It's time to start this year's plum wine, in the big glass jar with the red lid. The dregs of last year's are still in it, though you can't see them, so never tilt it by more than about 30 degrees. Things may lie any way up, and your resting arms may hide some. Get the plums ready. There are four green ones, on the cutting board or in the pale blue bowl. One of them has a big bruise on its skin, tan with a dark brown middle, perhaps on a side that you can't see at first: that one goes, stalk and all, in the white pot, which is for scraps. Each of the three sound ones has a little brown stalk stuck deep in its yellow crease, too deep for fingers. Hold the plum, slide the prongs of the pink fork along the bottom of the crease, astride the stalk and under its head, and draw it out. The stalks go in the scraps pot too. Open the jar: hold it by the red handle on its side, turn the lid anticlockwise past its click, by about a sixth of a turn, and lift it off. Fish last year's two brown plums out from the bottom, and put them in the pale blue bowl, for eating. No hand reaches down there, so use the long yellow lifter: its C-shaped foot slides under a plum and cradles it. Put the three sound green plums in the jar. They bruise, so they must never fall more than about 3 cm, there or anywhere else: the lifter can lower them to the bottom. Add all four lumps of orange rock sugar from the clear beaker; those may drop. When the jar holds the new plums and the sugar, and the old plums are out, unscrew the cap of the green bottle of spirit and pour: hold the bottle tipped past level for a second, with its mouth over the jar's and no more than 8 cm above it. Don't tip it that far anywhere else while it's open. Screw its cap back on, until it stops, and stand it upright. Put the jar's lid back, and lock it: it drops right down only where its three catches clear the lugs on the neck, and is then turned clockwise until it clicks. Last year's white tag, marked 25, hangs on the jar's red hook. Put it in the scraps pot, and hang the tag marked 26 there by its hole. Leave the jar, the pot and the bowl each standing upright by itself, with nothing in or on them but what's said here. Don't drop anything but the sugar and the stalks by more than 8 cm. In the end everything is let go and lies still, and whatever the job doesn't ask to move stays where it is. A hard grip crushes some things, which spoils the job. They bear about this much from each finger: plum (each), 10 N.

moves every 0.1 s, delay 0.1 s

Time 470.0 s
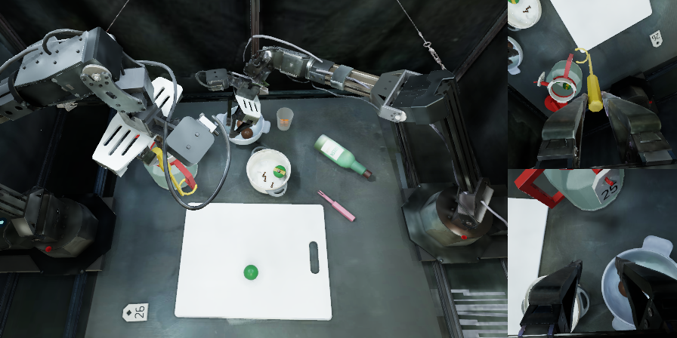C563 R485680368451580465481530594039 L464620313500600502453501412016

L518512472
L521514466
L516511474
L516512475
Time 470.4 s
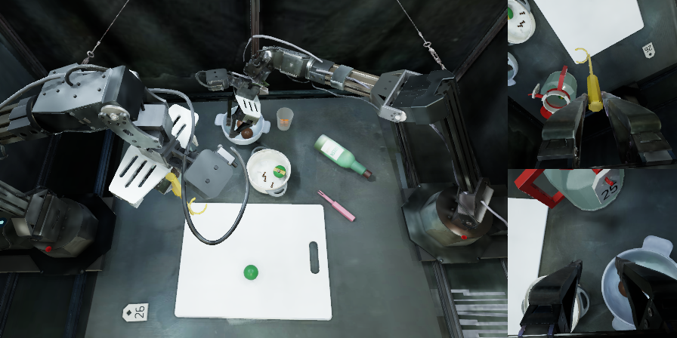C563 R485680368451580465481530594039 L470623303499600501453501412016

L518514473
L520516467
L515513474
L515514475
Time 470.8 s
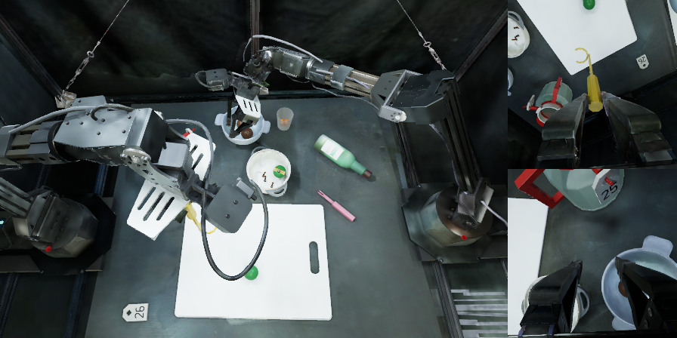C563 R485680368451580465481530594039 L476627294499600501453501412016

L517516474
L519519468
L514514475
L514516476499501500490
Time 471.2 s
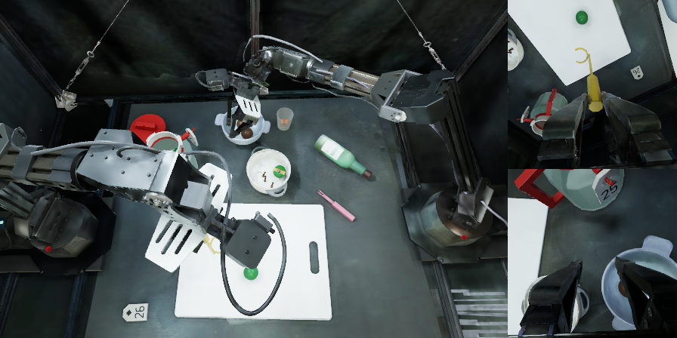C563 R485680368451580465481530594039 L482632284499600502453501412016

L516518475
L518522470
L513517476
L513518477
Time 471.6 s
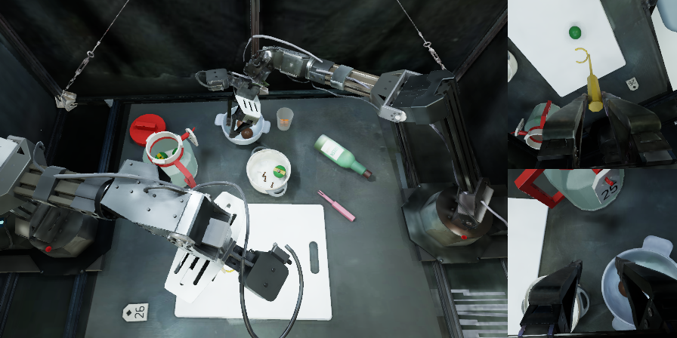C563 R485680368451580465481530594039 L487638276499600501453500412016

L514522477
L514523477
L509523482
L506522490
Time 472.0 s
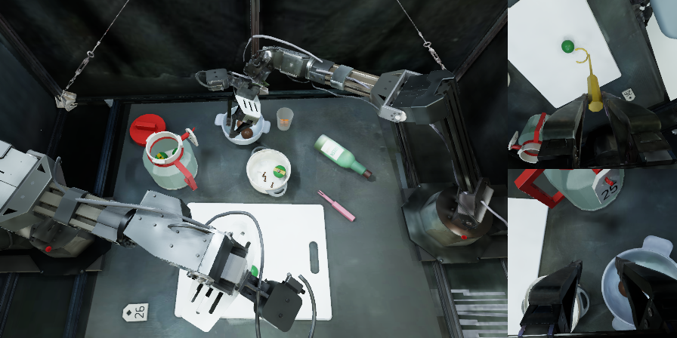C563 R485680368451580465481530594039 L492645268499600501453500412016

L504521494
L501518497
L499516499
L498515500
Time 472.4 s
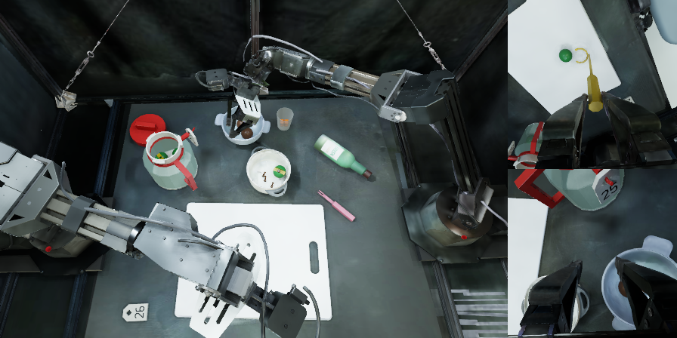C563 R485680368451580465481530594039 L494650266500600500453500412016

L498515501
L498514501
L498513501
L498512501
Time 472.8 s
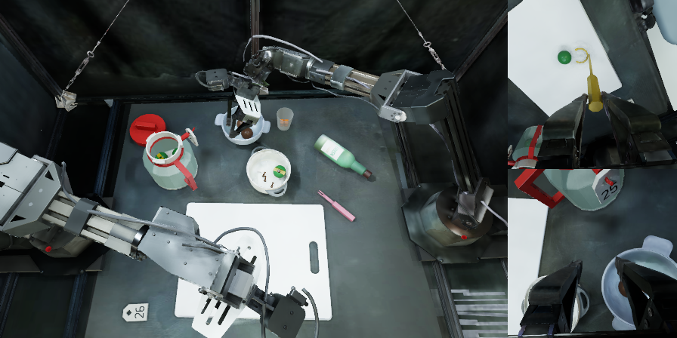C563 R485680368451580465481530594039 L494654266500600500453500412016

L498511501
L498508501
L497506502
L497505502
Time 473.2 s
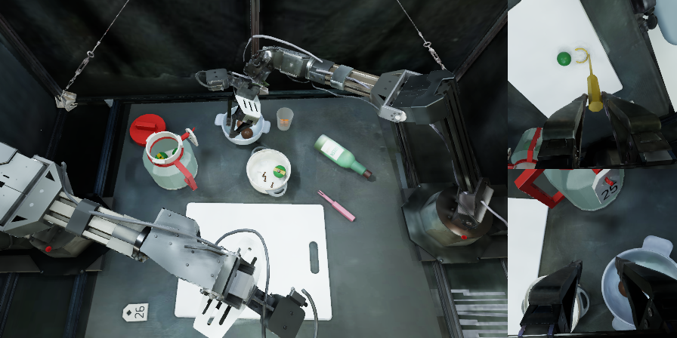C563 R485680368451580465481530594039 L494656266500600500453500412016

L497505502
L498504502
L498503501
L498502501
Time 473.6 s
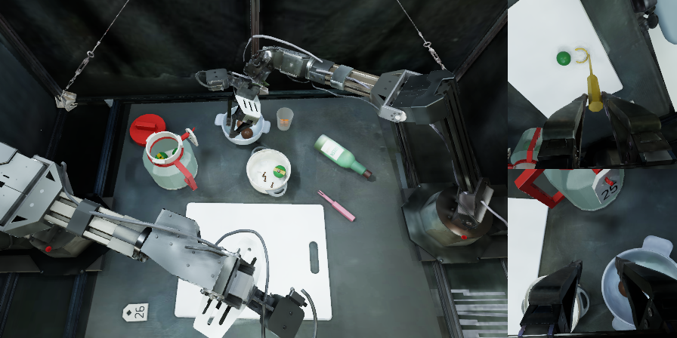C563 R485680368451580465481530594039 L494657266500600500453500412016

L499502501
hold
hold
hold
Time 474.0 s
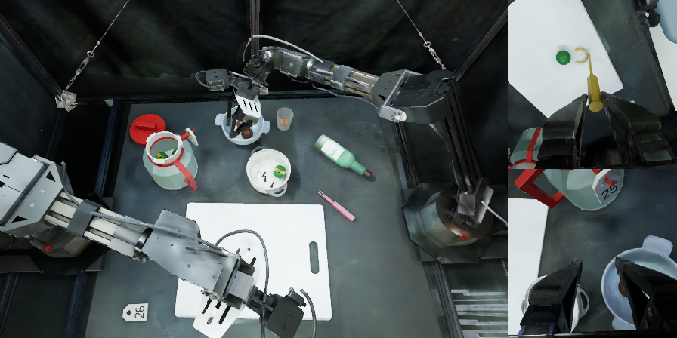C563 R485680368451580465481530594039 L493658266499600501453500412016

hold
L501501502
L502503504
L503504505
L504504507
L503503507
L502502506
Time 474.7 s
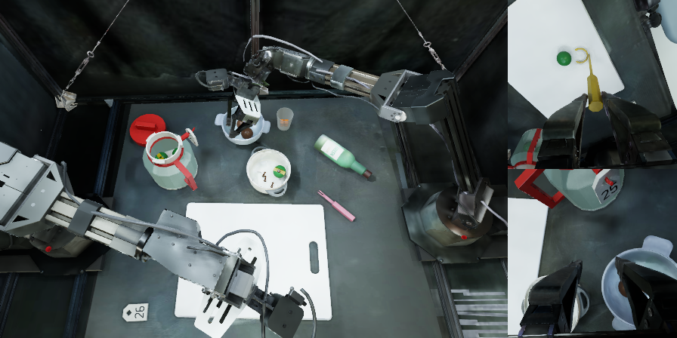C563 R485680368451580465481530594039 L494658267499600501453500412016

L504501508
L506500510
L507500513
L508501514
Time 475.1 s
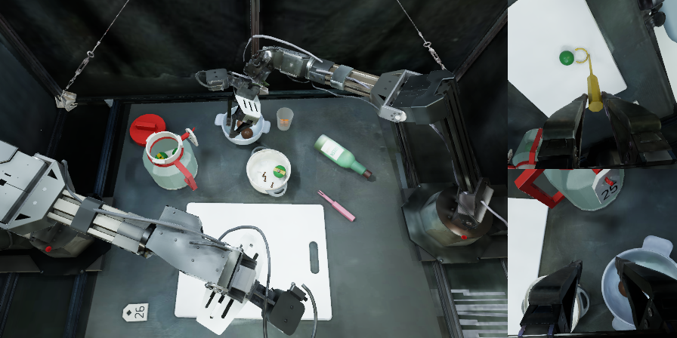C563 R485680368451580465481530594039 L494659268499600501452500412016

L507499510
L507499508
L507499507
L508498508
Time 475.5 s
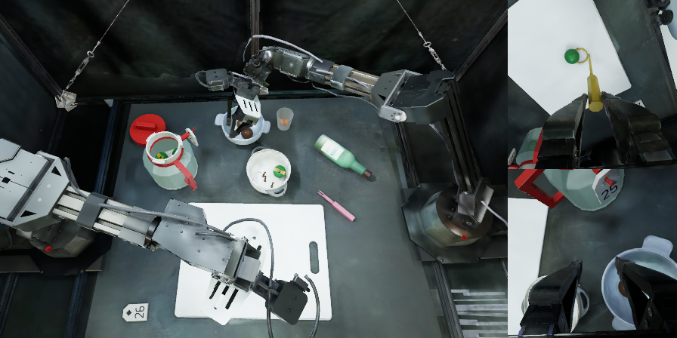C563 R485680368451580465481530594039 L495659271498600501453500412016

L508498509
L508498509
L508498510
L507497507
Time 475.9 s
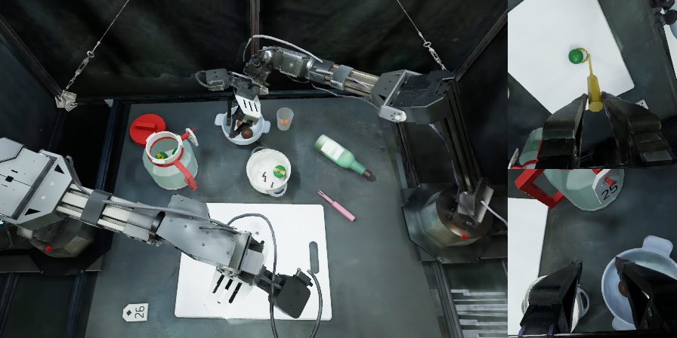C563 R485680368451580465481530594039 L497660274498600501452500412016

L505498505
L504498503
L504498502
L504498502
L504498502
L503498502
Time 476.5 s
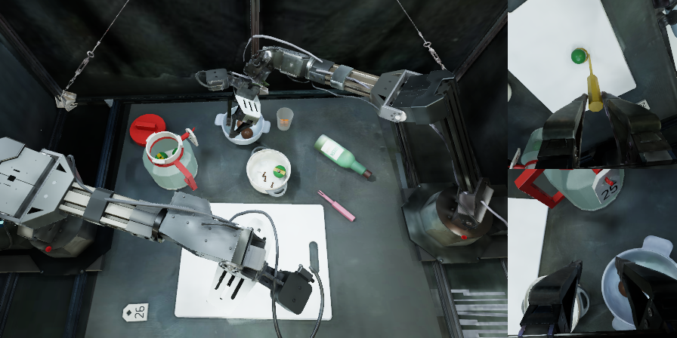C563 R485680368451580465481530594039 L497659275499600501453500412016

L502498501
hold
hold
hold
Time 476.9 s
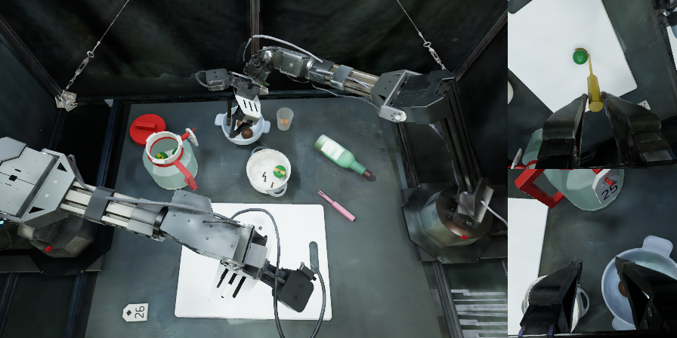C563 R485680368451580465481530594039 L498659275499600501453500412016

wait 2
L500495500
L500489500
L499485501500501500490
L498483502500502500490
L491475513500509499490
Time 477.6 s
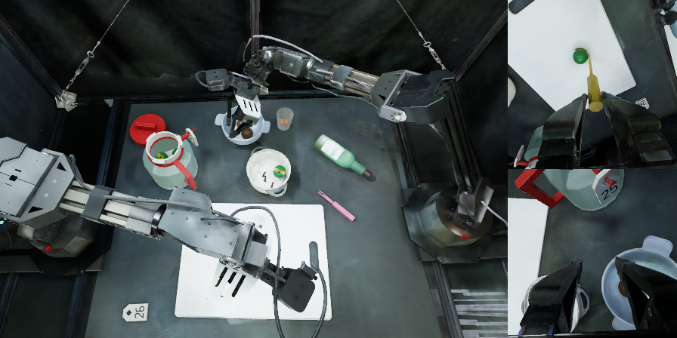C563 R485680368451580465481530594039 L498656275499600501452500412016

L484469524500516499490
L476460535500519499490
L469459541500519499490
L470467540500516500490
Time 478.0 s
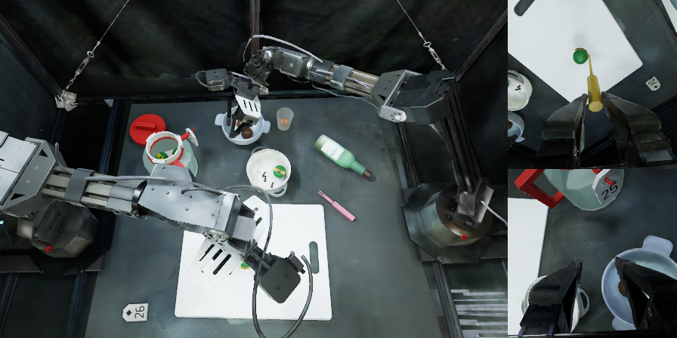C563 R485680368451580465481530594039 L493646283499600501435500424015

L472473536500514500490
L473478532500512500490
L480486520500507500490
L481488520500507501490
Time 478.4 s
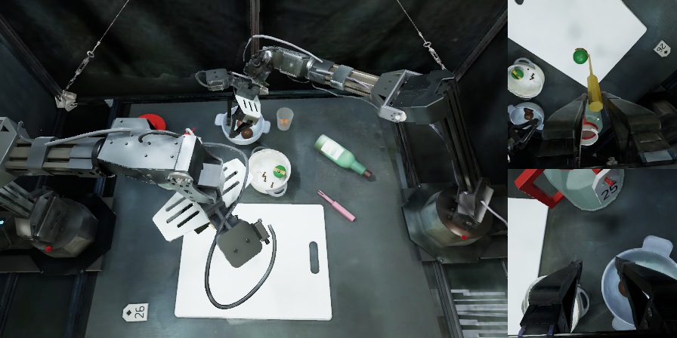C563 R485680368451580465481530594039 L484636294500600501422501437015

L479486524500510501490
L475483531500511501490
L481489523500506501490
L481490522500506501490
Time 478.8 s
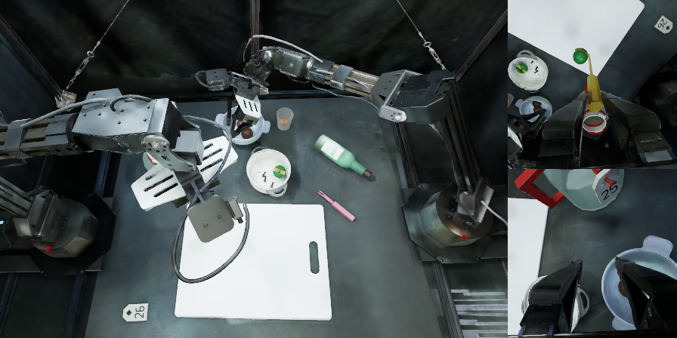C563 R485680368451580465481530594039 L478631302501600501415501447015

L478490525500509501490
L475487531500511501490
L481492522500506501490
L481494521500506501490
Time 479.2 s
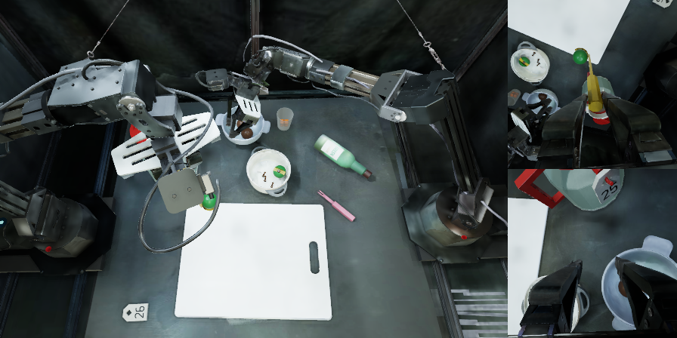C563 R485680368451580465481530594039 L471626311501600502410502457015

L479493525500510502490
L475491532500511502490
L482495523500506502490
L482496522500507501490
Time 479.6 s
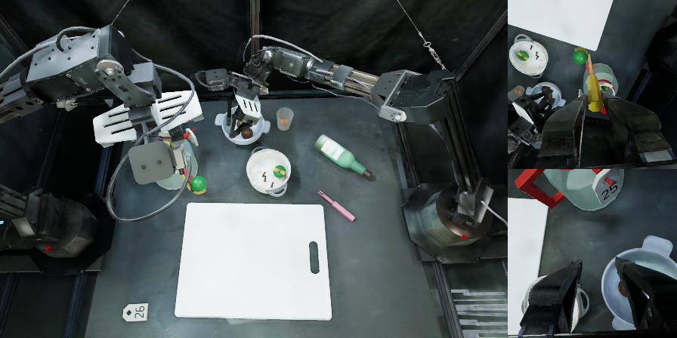C563 R485680368451580465481530594039 L465622320501600502405502469015

L480497524499510502490
L475495532499511502490
L482498522499507502490
L482499521499508502490
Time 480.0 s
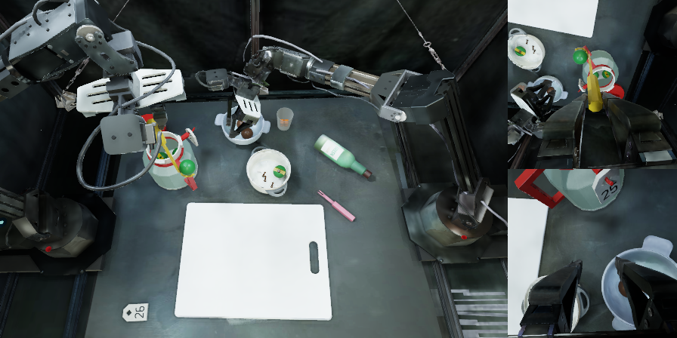C563 R485680368451580465481530594039 L458619329502600503402502481015

L480499524499512502490
L477499530499512502490
L476501533499513502490
L477504532499516502490
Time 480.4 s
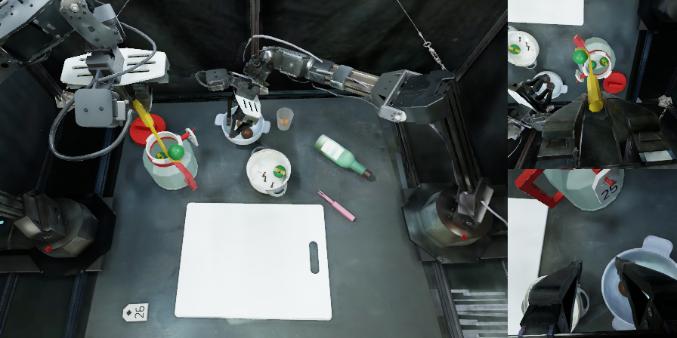C563 R485680368451580465481530594039 L451618338502600503400502496015

L483504524499512501490
L485510521499512502490
L485515520498515502490
L489526515498511502490
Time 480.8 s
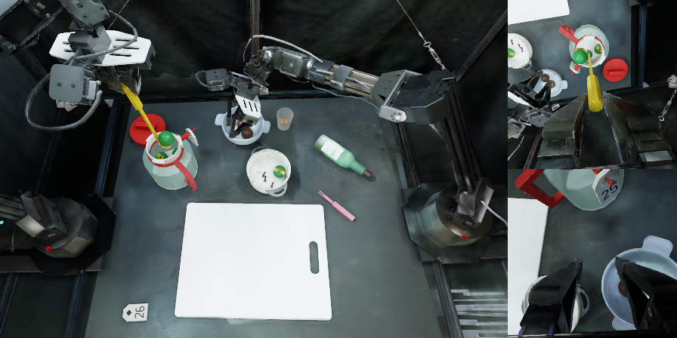C563 R485680368451580465481530594039 L444618348502600503401501516015

L492535508498505502490
L497542501
L499546498
L498533498
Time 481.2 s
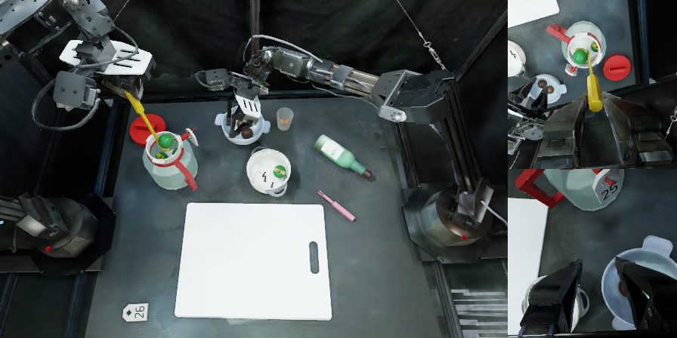C563 R485680368451580465481530594039 L442629351502600503403501523015

L501531497
L503534496
L512538493
L519539491
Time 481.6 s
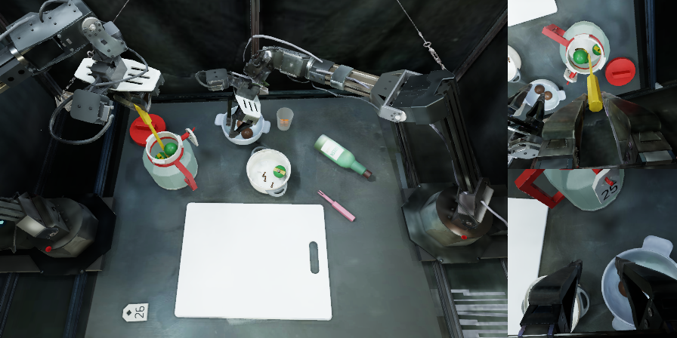C563 R485680368451580465481530594039 L443639352502600503403501523016

L517538490
L511536492
L504534495498499502490
L500533496498499502490
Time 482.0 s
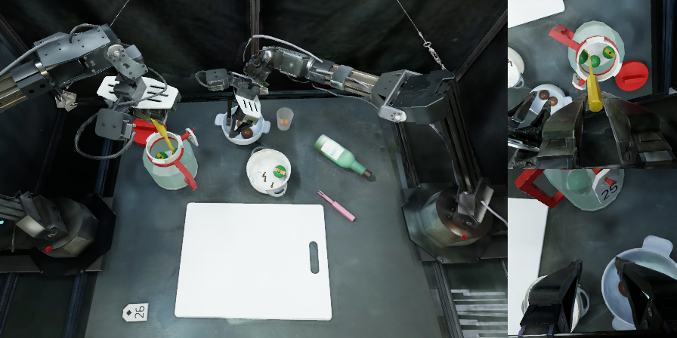C563 R485680368451580465481530594039 L449648350503600503403502523016

L498527496498499502490
L498522496498500503490
L497520496498500503490
L498519496498500503490
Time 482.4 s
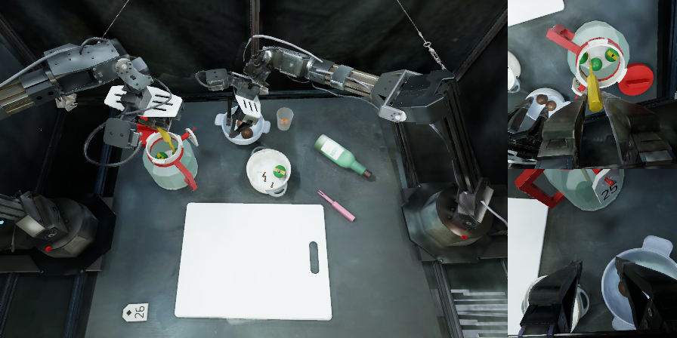C563 R485680368451580465481530594039 L449655351503600504403502523016

L498515495497500503490
L497512495497499503490
L497510495498500502490
L497510495498500503490
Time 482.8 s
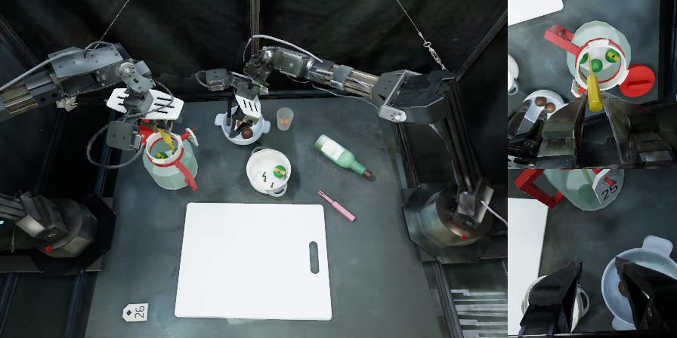C563 R485680368451580465481530594039 L449657351503600504403502523016

L497508495498500502490
L497508495498499502490
L493506497
L490504500
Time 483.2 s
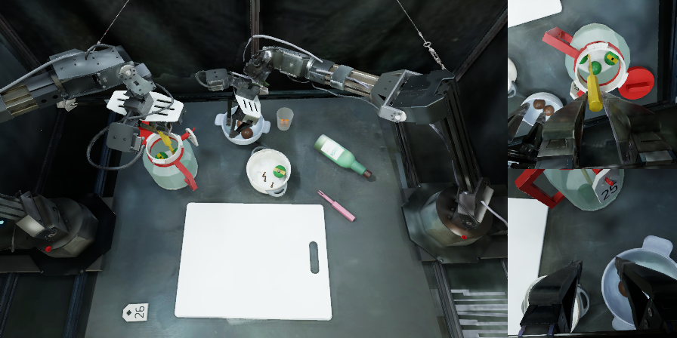C563 R485680368451580465481530594039 L449658350502600503403501523016

L487502503
L485499505
L483498504
L483498502
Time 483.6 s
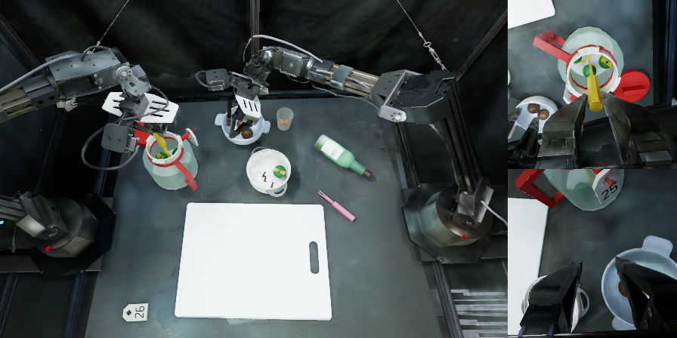C563 R485680368451580465481530594039 L445659350501600502403500523016

L485493500
L488489499
L492483499
L496478500
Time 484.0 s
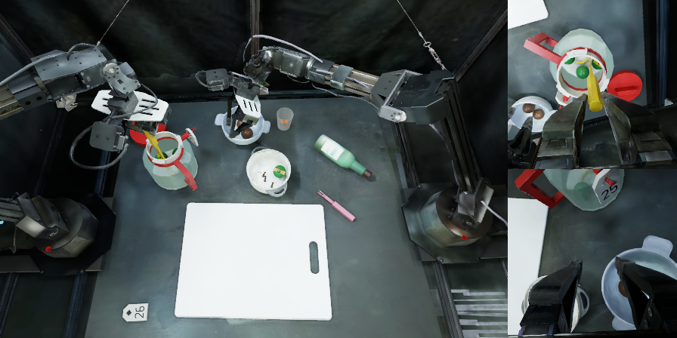C563 R485680368451580465481530594039 L440657350500600501403500522016

L499482502
L500489502
L500493502
L501494503
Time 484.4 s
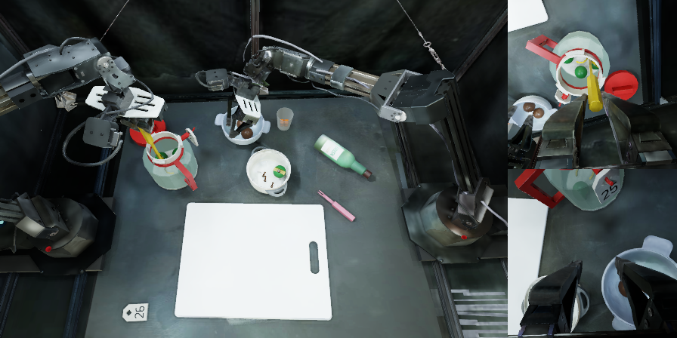C563 R485680368451580465481530594039 L440654349500600501403499522016

L501494503
L501495503
L500496502
L500497501
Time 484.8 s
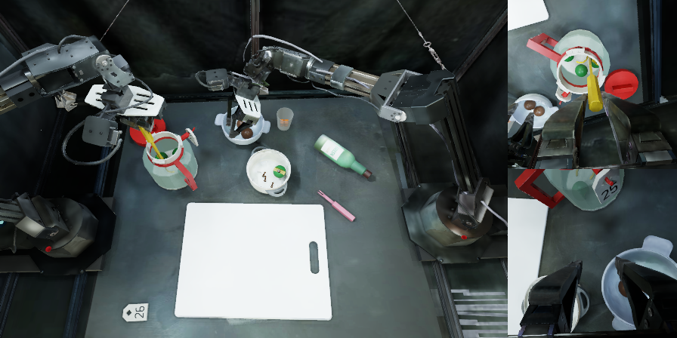C563 R485680368451580465481530594039 L440653350500600501403500522016

hold
hold
hold
hold
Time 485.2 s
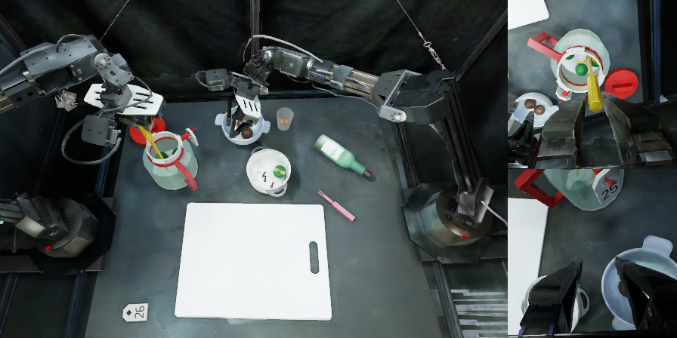C563 R485680368451580465481530594039 L440652350501600502403500522016

hold
hold
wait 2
R507487504500499506524 L500490500
R515474508501498511524 L501479500
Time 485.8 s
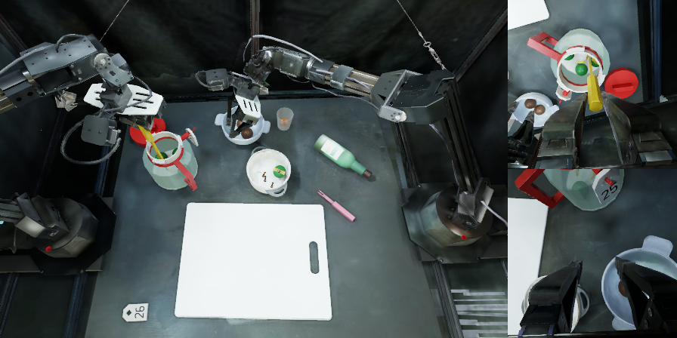C563 R486679367451579464481530593045 L440652350501600502403501522016

R525468516501499514513 L503468502
R530471520501500514500 L506462503
R527481516500500511500 L506468502
R529488514500500511500 L504468501
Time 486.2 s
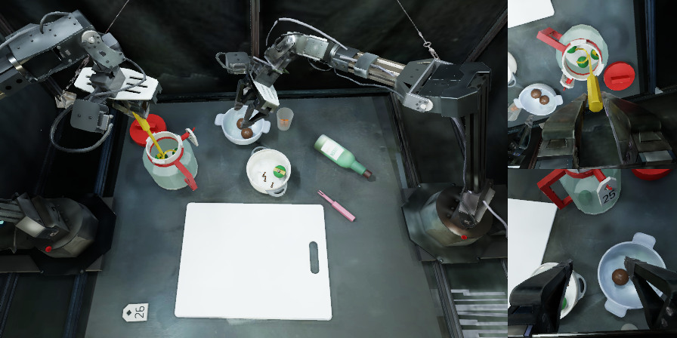C563 R493670372440571464474525593062 L441640351502600503403501522016

R531493513500499512500 L503465500
R529495513500499511500 L502467499
R532501517499500510500 L503472498500499500490
R535506517499500511500 L504475497501498498490
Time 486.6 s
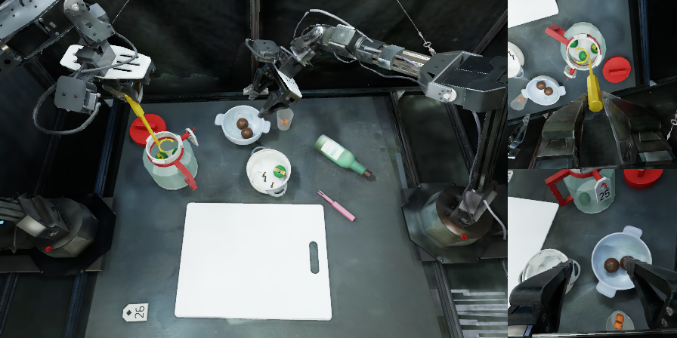C563 R503667378431563464469519593062 L441628351502600503402501522016

R535508515499499511500 L505477496501498497490
R535514515499499511500 L508486493502496493490
R534518514499499511500 L510495490504494489490
R529518512498500509500 L510499490505494488490
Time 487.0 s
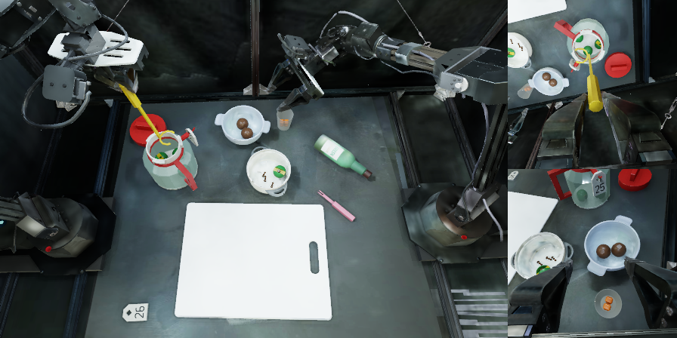C563 R514669384423553464464512593062 L443620350508599506402507518016

R527524511497500509500 L511504487503494487490
R527531511497499509500 L512506486502493487490
R525531509497499508500 L511507486502494488490
R524534508497499508500 L513508485501495488490
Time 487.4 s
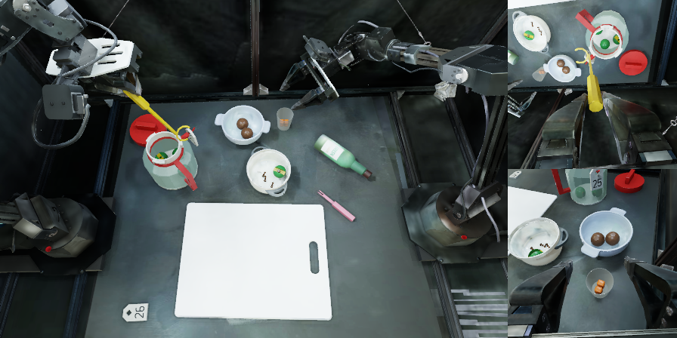C563 R523674390418544463462506592062 L447620347524596514403523510016

R522538507497499510500 L515509483500494486490
R520537505496499509500 L515510484499495487490
R518537504496499508500 L518512480497494485490
R516538503496499509500 L522515476495493483490
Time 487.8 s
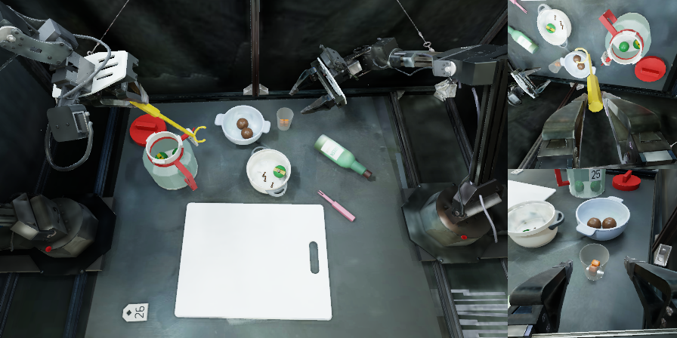C563 R530684394414534462460500592062 L451621342539590518408539504016

R511528500496499506500 L526518470493494481490
R506515499497499503500 L528519467491495481490
R501506499 L519515478493497488490
R500505499 L519516478492497490490
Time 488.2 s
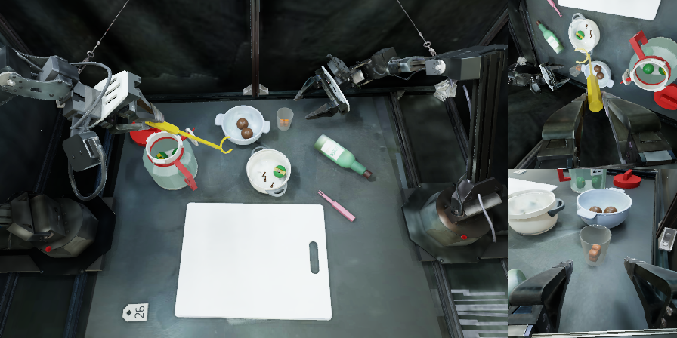C563 R533691394412529461459499591062 L460624333558580517420559494016

R500506498 L522519475490496489490
R500505498 L521518475491498490490
R500504499 L521519473489498491490
L523521472487497491490
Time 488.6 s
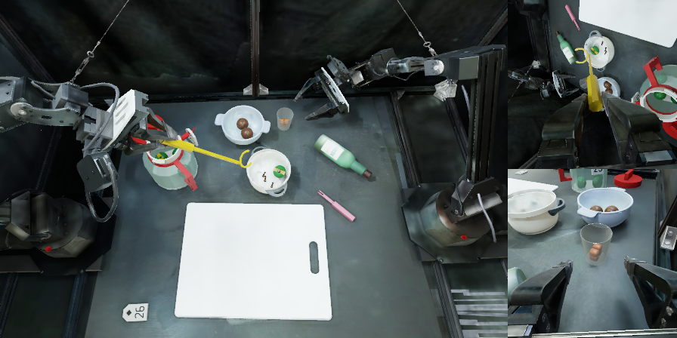C563 R533692394413528460459500591062 L467627326568572513429569486016

L522521472488498492490
L523523471487498493490
L524525471486498494490
L524526470486498494490
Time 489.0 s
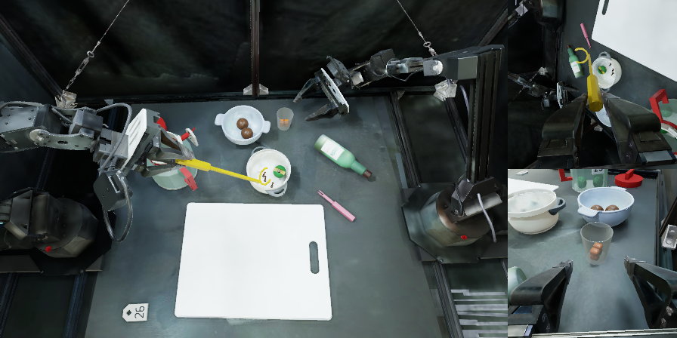C563 R533693394413528460459501591062 L475632317576565506439574473016

L524527469485497495490
L524527469485497496490
L524528469485497497490
L523528469485497498490
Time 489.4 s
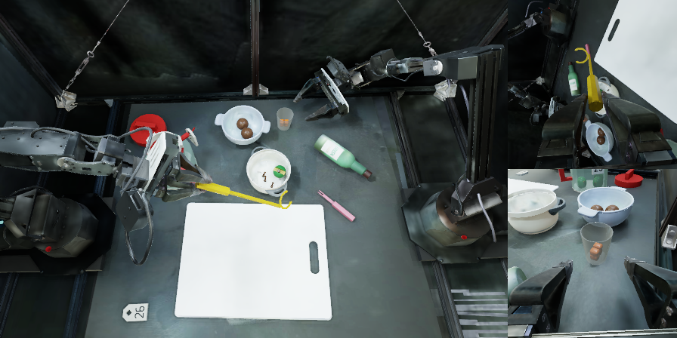C563 R533693394413527460459501591062 L483638308581558498446573459016

L523528469485497498490
L523529468485497498490
L514522478490498499490
L514522479490497499490
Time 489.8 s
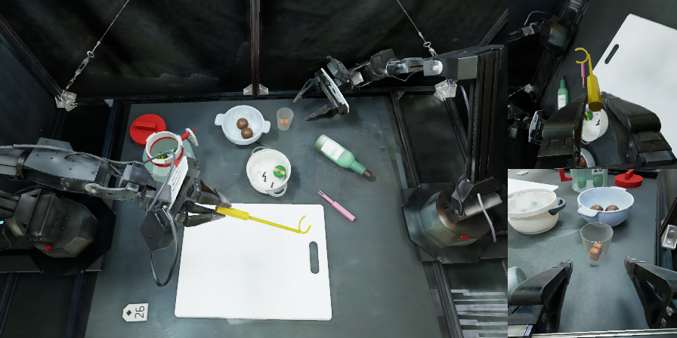C563 R533693394413527460459501591062 L492645298584554491451568445016

L517525476488496499490
L520528470486496499490
L520530468486496499490
L520531469485495498490
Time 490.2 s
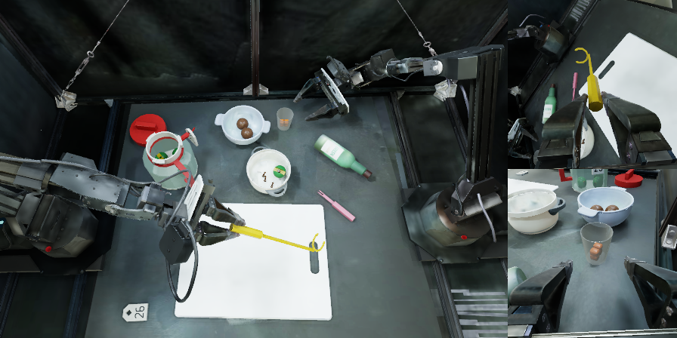C563 R533693394413527460459501591062 L499651291586550488456560433016

L519529472486494498490
L518529472485494498490
L519527471484494497490
L519522473486495496490
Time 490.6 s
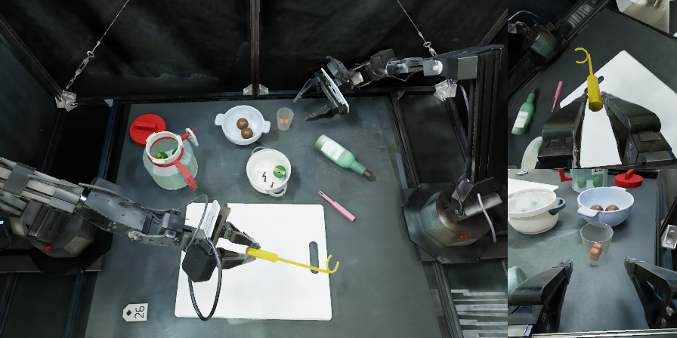C563 R533693394413527460459501591062 L506660282588545486463548420016

L519521473486495494490
L520521472485494493490
L517517476487496494490
L516518476486496493490
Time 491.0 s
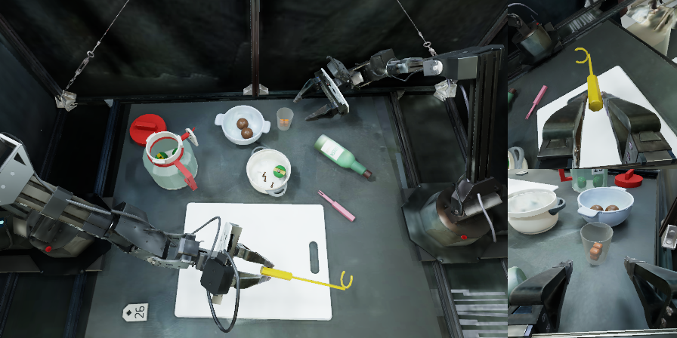C563 R533693394413527460459501591062 L513669275592537486472535410016

L518520475484494492490
L512515480488496493490
L510515479487497492490
L513517479484496490490
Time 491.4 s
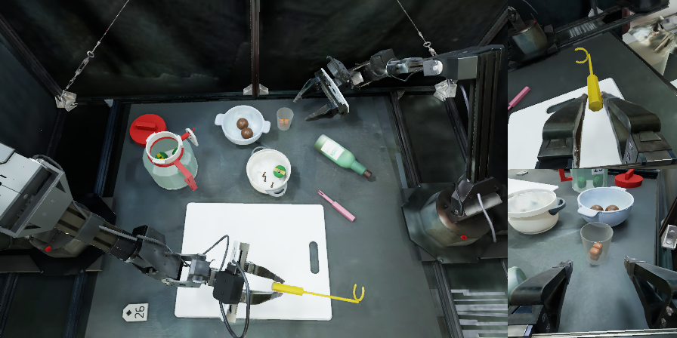C563 R533693394413527460459501591062 L519675269595528487481521404016

L514522479483495489490
L511524478483496488490
L505522483489498491490
L502520490494499494490
